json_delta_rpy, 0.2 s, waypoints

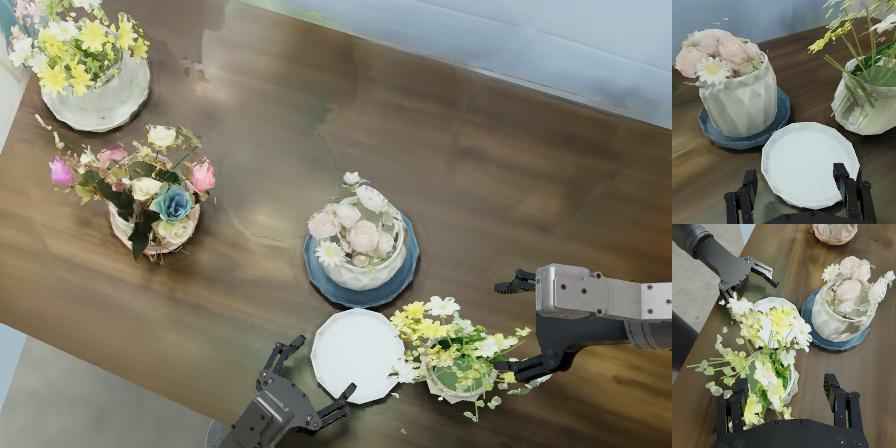R 285 -135 179, -4 74 -67, 100 6 0, 72. L 237 49 43, 76 -56 -32, -59 -80 0, 72. Camera 124 20 1152, 25 3 -97, 11 -99 0

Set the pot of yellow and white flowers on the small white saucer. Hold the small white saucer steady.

{"right": {"position": {"x": -1.8, "y": -3.6, "z": 1.4}, "rotation": {"roll": 0.0, "pitch": -0.5, "yaw": 2.1}, "grip": 1.00}, "left": {"position": {"x": -4.4, "y": -3.2, "z": 4.1}, "rotation": {"roll": -0.5, "pitch": -0.4, "yaw": -1.0}}}
